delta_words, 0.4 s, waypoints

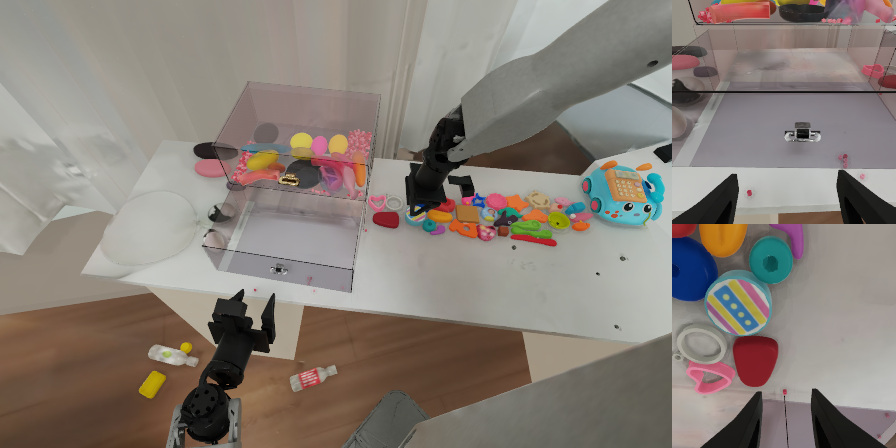R 178 620 473, -18 98 -2, 0 -2 -100, 30. L -157 614 248, 17 25 95, 99 -1 -17, 61. Base. Head -45 55. Camera 718, 0 82 57, 100 0 0

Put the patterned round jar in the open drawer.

R right 15 up 1 away 29 tipaway 1 ccw 11 tipleft 1 open 33 L right 0 tipaway 0 open 2 B500500500
